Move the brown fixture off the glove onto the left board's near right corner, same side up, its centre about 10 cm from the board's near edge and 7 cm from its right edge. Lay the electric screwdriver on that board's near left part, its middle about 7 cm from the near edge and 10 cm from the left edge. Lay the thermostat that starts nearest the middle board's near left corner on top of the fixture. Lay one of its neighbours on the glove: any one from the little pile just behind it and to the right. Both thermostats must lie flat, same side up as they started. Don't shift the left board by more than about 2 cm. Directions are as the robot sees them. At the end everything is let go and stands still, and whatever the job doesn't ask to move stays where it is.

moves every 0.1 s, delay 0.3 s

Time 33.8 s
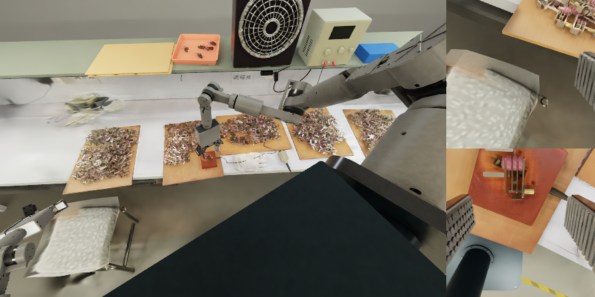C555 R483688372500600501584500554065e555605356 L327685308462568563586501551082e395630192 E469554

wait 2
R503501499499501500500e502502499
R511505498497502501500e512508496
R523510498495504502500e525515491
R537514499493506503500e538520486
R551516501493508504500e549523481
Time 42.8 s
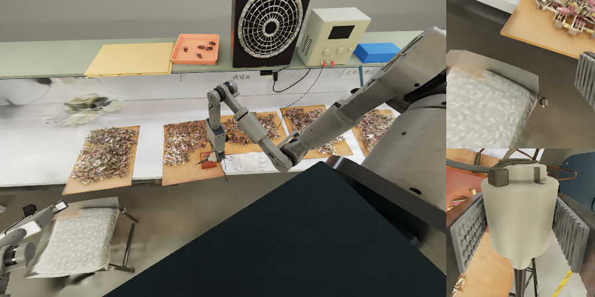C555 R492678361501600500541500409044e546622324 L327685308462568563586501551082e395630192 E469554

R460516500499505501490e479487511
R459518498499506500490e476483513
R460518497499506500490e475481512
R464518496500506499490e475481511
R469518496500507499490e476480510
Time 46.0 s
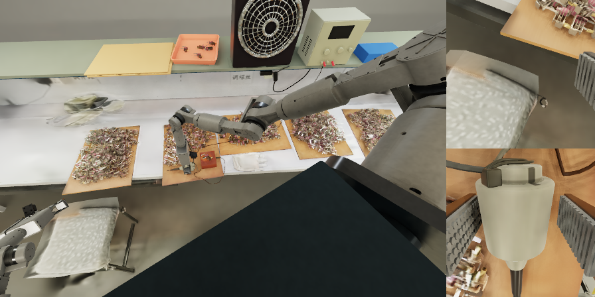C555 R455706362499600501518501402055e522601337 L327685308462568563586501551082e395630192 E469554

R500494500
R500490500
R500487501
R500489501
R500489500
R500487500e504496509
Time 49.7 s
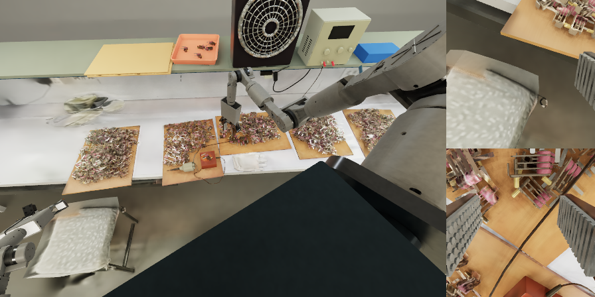C555 R512693413500600500575500434055e552609352 L327685308462568563586501551082e395630192 E469554

R504500502e502500500
hold
hold
hold
hold
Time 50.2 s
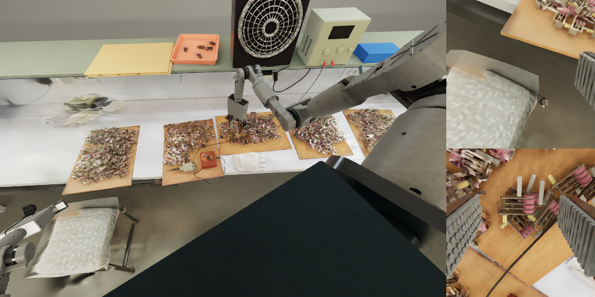C555 R516692415500600500577500436055e554609353 L327685308462568563586501551082e395630192 E469554

R500503500
R499507499
R498508498500501500500
R499507498
R500504499
R499503499
R499505499500501500500
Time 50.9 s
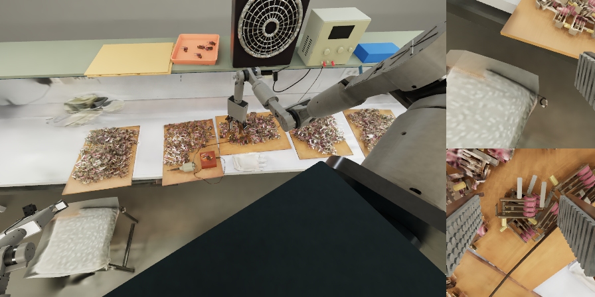C555 R516695415499600500577501436055e554609352 L327685308462568563586501551082e395630192 E469554

R499505499
R500504499
R499504500
R499504500
R500505499500501500500
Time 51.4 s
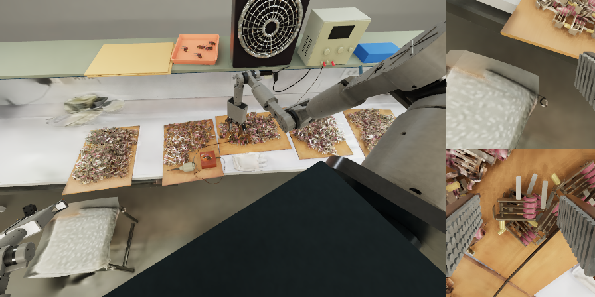C555 R516698415500600500576501435055e553609352 L327685308462568563586501551082e395630192 E469554

R500504499
R499504499
R499504500
R500503499
R500504499
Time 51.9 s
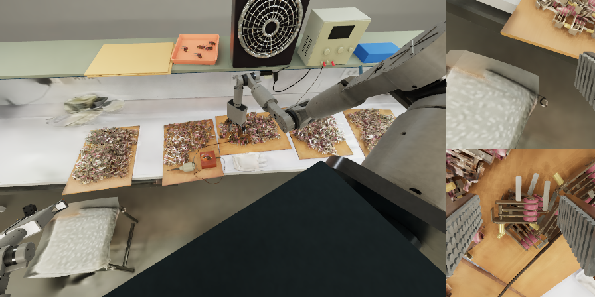C555 R516700414500600500576501435055e553609352 L327685308462568563586501551082e395630192 E469554

R500505500
R500502500
hold
hold
hold
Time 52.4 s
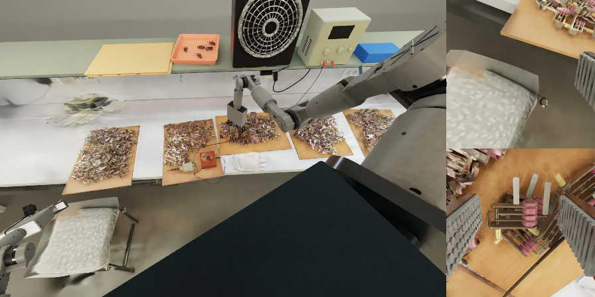C555 R516702414500600500575500434055e553609352 L327685308462568563586501551082e395630192 E469554

hold
R500502500
R500503500
R500502500500501500473
R500500500500501500473
R500500500500500500481
R500500500500500500489
R500500500500500500489
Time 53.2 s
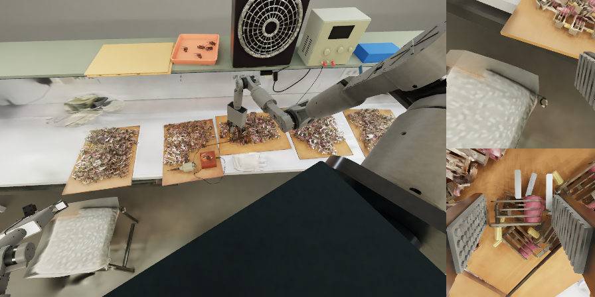C555 R516703415500600501575501434039e553609352 L327685308462568563586501551082e395630192 E469554

R500500500500500500489
R499496500
R500494500
R500490500
R500487500
R500489501
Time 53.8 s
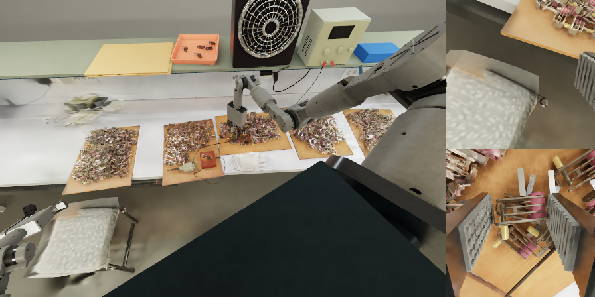C555 R516702414500600501575500434039e553609352 L327685308462568563586501551082e395630192 E469554

R500489501
R500487500
R500486500
R500492501
hold
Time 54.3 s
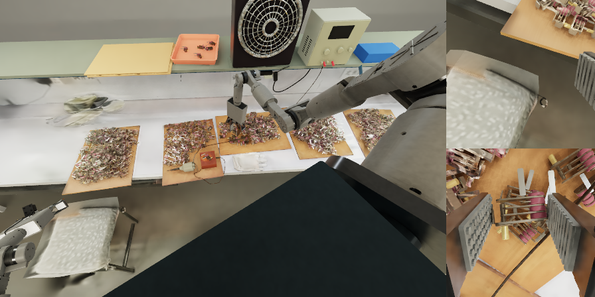C555 R515695414500600500575500434039e553610352 L327685308462568563586501551082e395630192 E469554

hold
hold
R502499502501500500490e504501500
R506498506504502499490e514503500
R511497508507503499490e526505501
R513497504509502499490e538506500
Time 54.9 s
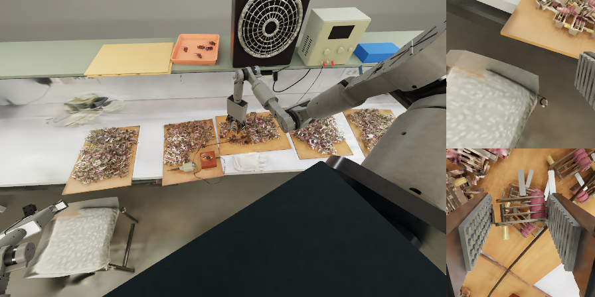C555 R516693415500600502575501433039e558610352 L327685308462568563586501551082e395630192 E469554

R514500494508501500490e547505500
R513507476505499500490e552503499
R515512457501498500490e554500498
R518515439497497500490e554496497
R523519427493497499490e550493496
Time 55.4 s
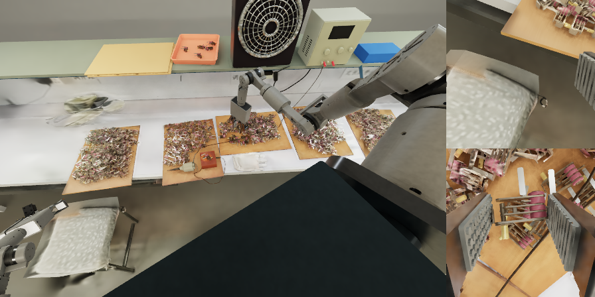C555 R520693412500599514572510432039e575612351 L327685308462568563586501551082e395630192 E469554

R526517426491497498490e542492496
R523512438492498498490e532493497
R515507462495499499490e519495498
R508503486e508498499
R502501498
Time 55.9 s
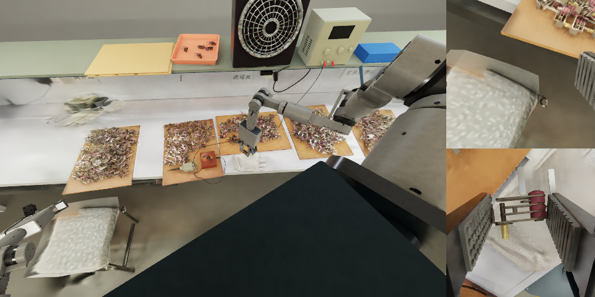C555 R530701375500600502575501434039e596610350 L327685308462568563586501551082e395630192 E469554

hold
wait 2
R500505500
R500511500
R501509499
R501507499
